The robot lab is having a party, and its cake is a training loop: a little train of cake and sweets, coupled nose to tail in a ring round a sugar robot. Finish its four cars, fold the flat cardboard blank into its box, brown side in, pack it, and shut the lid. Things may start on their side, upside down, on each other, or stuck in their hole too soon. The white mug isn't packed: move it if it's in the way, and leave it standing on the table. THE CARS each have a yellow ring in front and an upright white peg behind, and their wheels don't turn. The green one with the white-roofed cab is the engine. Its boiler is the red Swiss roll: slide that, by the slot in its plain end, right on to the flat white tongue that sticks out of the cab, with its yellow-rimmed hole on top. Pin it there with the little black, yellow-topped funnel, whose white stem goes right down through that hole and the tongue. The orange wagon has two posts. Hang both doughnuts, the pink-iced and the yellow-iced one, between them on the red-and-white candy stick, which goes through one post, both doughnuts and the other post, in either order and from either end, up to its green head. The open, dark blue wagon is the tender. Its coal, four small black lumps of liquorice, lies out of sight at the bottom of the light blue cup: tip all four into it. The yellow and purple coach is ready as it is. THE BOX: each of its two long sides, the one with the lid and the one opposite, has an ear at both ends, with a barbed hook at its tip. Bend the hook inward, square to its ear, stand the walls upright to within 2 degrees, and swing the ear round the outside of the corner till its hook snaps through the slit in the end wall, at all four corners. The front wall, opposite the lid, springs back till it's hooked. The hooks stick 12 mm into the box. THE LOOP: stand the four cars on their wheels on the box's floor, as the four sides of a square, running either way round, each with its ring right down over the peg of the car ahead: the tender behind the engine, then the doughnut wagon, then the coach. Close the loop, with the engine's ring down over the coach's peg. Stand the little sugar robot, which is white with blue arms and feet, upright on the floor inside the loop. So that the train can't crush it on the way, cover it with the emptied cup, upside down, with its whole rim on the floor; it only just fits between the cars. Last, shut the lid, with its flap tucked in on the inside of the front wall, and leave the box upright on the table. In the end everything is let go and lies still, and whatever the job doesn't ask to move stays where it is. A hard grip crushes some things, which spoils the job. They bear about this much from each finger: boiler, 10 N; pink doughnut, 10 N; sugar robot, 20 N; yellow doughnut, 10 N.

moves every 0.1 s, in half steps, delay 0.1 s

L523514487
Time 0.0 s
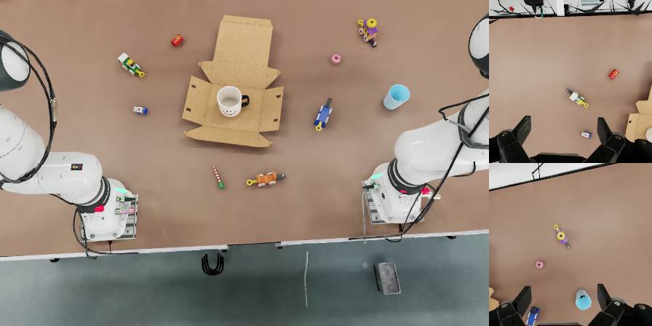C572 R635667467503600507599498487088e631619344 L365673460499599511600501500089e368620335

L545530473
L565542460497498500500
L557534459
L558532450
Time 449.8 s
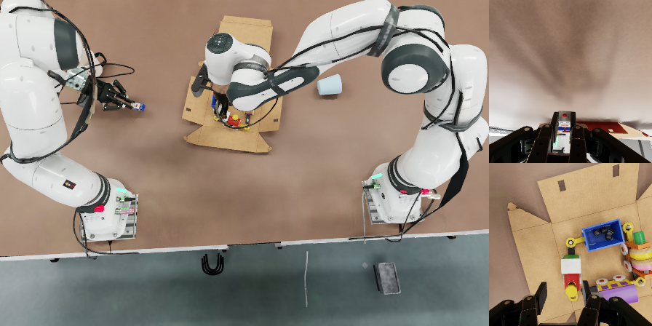C572 R480756380498600498534503594052e586638354 L385776396578561484521500598019e380636358

R489510516
R490508510
R492504506
R497500502
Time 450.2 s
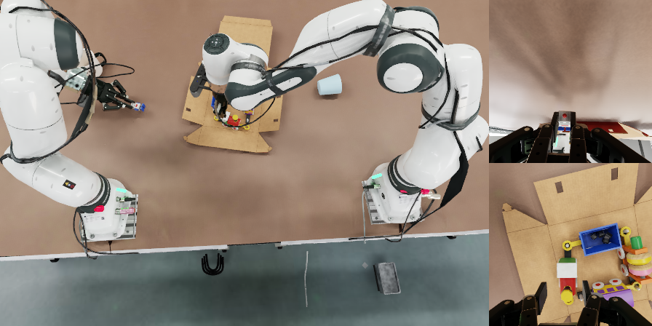C572 R479758382500600499533501594052e585640356 L385776396578561484521500598019e380636358

hold
R503496498
R503496498
R504496499
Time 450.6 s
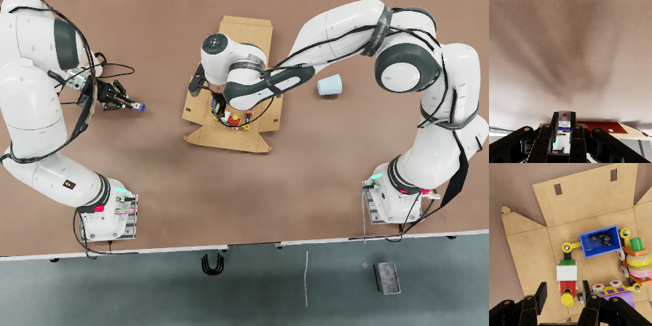C572 R478758382500600499534501594052e584641356 L385776396578561484521500598019e380636358

R504498499
R506498501
R506498501
R506498501
R506498501
R506522501
R506540501502500499500
R506554501
R498554501
R492554499
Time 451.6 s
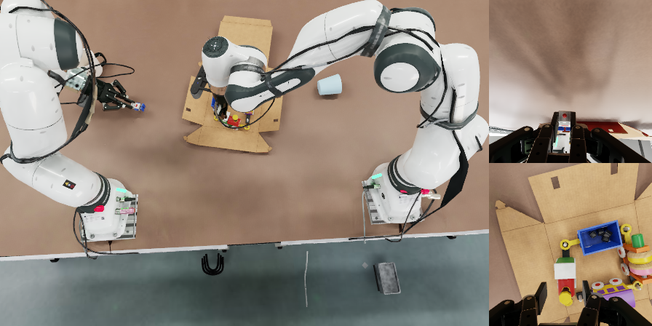C572 R480761382502600500534499594052e584642357 L385776396578561484521500598019e380636358

R487550500
R487544500
R487540500
R488534501
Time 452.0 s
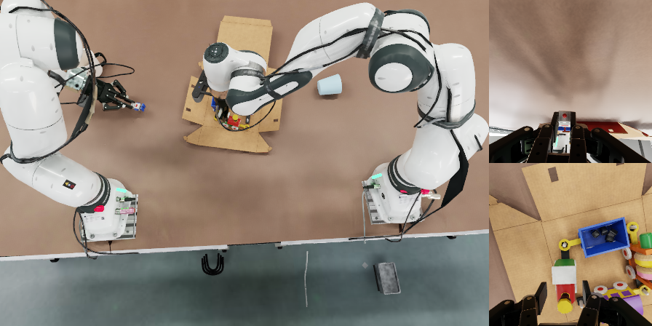C572 R480767382502600500534499594052e583644358 L385776396578561484521500598019e380636358

R488532501
R488532501
R488532501
R488530501
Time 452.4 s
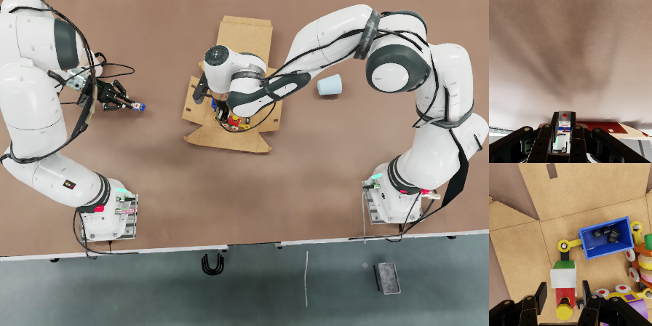C572 R480769382502600500534500594052e582645358 L385776396578561484521500598019e380636358

R487524500
R487518500
R488516501
R487514503
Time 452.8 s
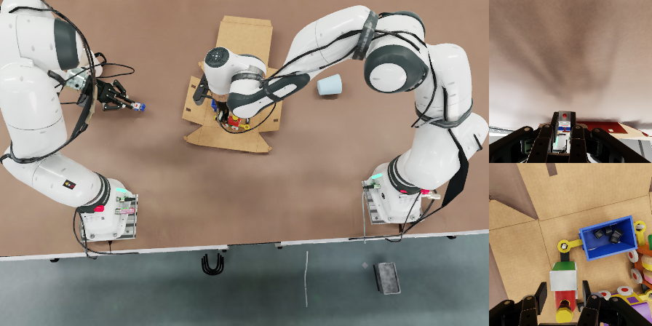C572 R480771382502600500534500594052e581646359 L385776396578561484521500598019e380636358

R487514503
R490514500
R493510501
R496506501
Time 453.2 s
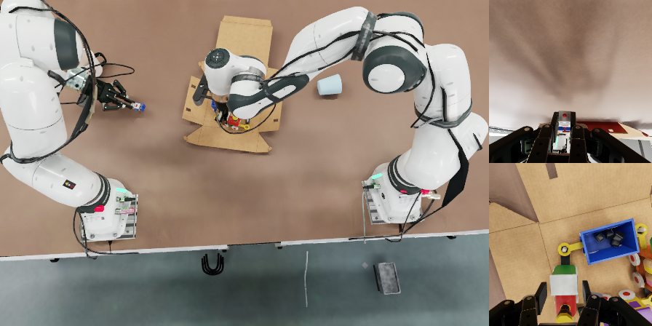C572 R479772382501600500534500594052e581646359 L385776396578561484521500598019e380636358

hold
R498496501
R498496501
R498496501
R498496501
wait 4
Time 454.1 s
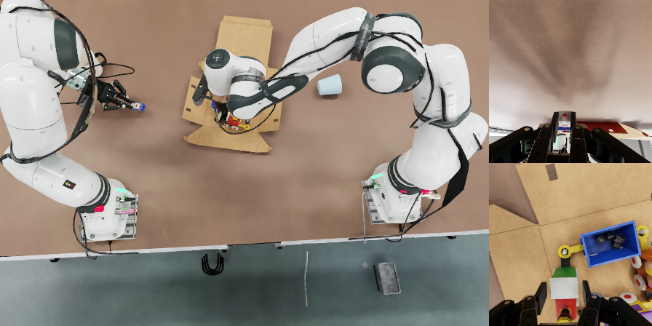C572 R479773382500600500534500594052e580647359 L385776396578561484521500598019e380636358

R502500499500500497460
R502500499500500497460
R502500499500500497460
R503500500500500497462
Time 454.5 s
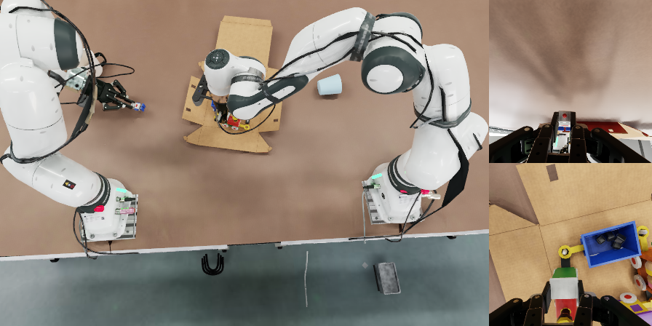C572 R479773382500600500534500594037e580647359 L385776396578561484521500598019e380636358

R503500500500500497462
R501500502499500498462
hold
hold
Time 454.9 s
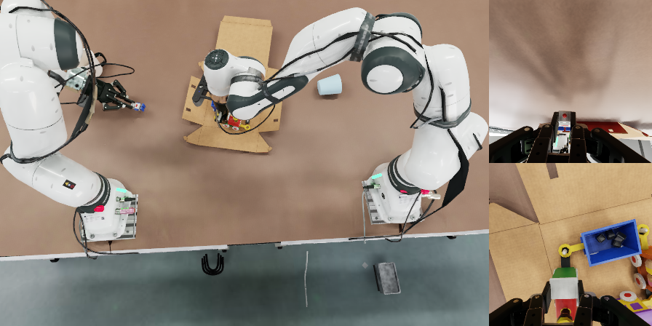C572 R479773382501600500534499594037e580647359 L385776396578561484521500598019e380636358

hold
hold
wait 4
R499498498499498496490
R497496500497498490490
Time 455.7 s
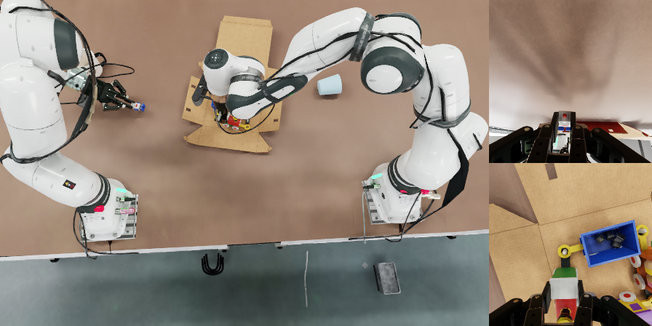C572 R479773382501600500534499594037e580647359 L385776396578561484521500598019e380636358

R494494499495498486490
R489492499493498485490
R484492499492498483490
R484492499491498485490
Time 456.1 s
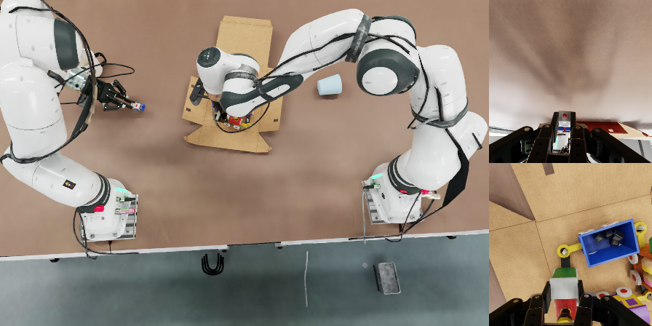C572 R479772382509600499534498594037e578650359 L385776396578561484521500598019e380636358

R484492499491498485490
R483494498489500486490
R486496498490494490490
R486498498491486495490
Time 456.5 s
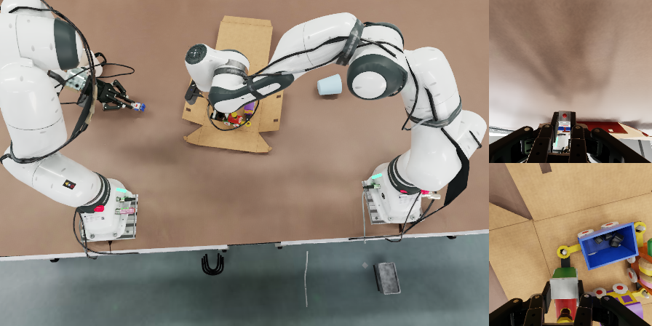C572 R479771383517599497534497594037e574654359 L385776396578561484521500598019e380636358

R489500499492480499490
R493498501494478499490
R494496502494478499490
R494494502496476498490
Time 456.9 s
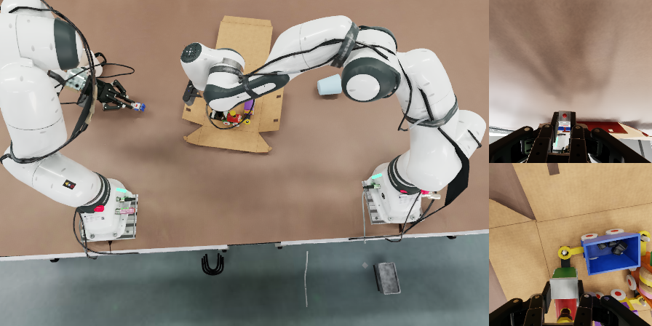C572 R478771384520598496526499597037e572658360 L385776396578561484521500598019e380636358

R495496504497476500490
R494496505497476500490
R496498505500480500490
R497498502500486500490
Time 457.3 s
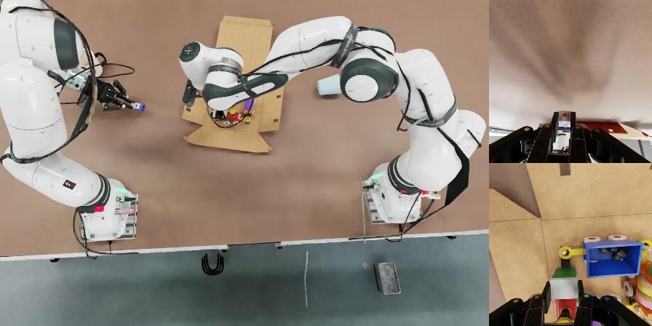C572 R477771384520598496517500598037e572659360 L385776396578561484521500598019e380636358

R498496501500492500490
R497496500500494500490
R497496500
R497496500
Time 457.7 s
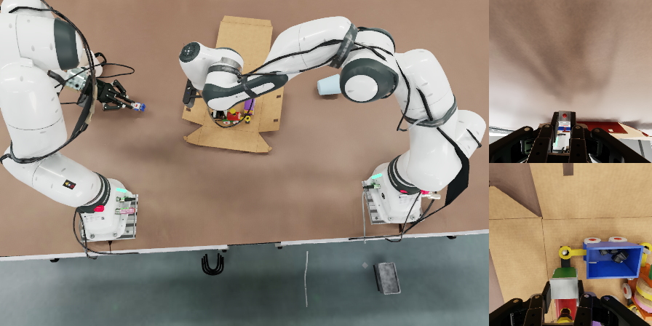C572 R477771385521598496514501599037e571659360 L385776396578561484521500598019e380636358

R497496500
hold
hold
hold
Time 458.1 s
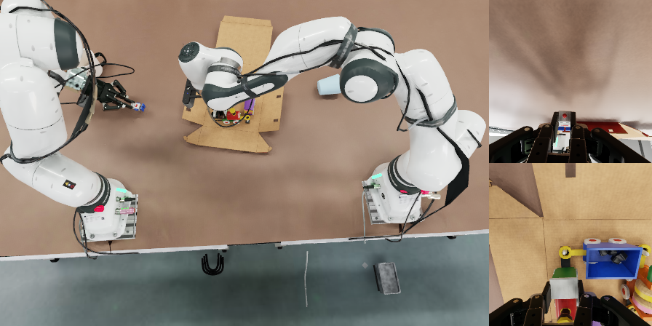C572 R477771385521598497512501599037e571659360 L385776396578561484521500598019e380636358

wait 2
R502502499501500504490
R502506499501500507490
R503506500501500507490
R504506499501500507490
R507502499
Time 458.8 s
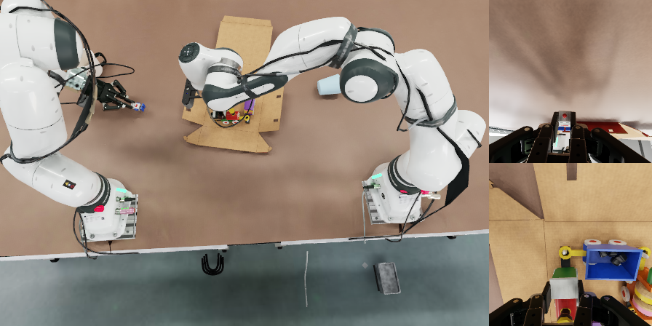C572 R476771385520598497511500599037e571659360 L385776396578561484521500598019e380636358

R509500498
R509498498
R509498498
R510498500
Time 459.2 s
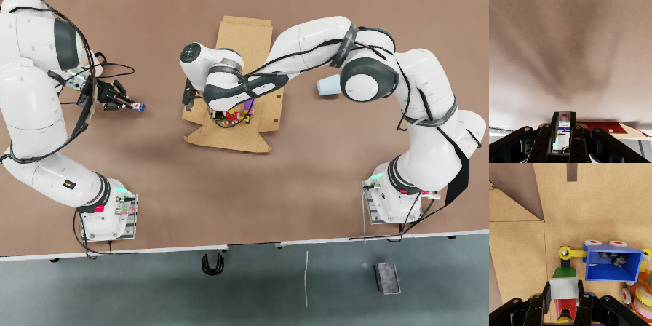C572 R476772385519598497511501599037e572659360 L385776396578561484521500598019e380636358

R512496499
R512496499
R509496498
R504496499
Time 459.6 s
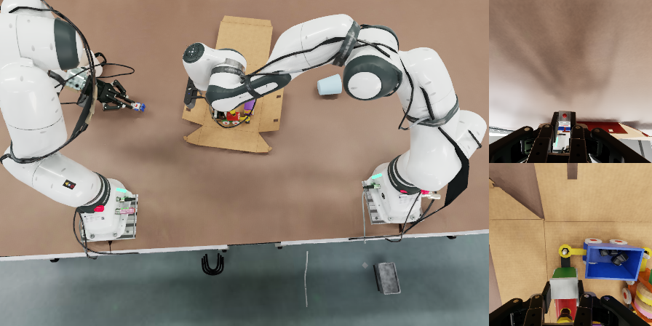C572 R477772385517599497511501599037e573657360 L385776396578561484521500598019e380636358

hold
hold
hold
hold
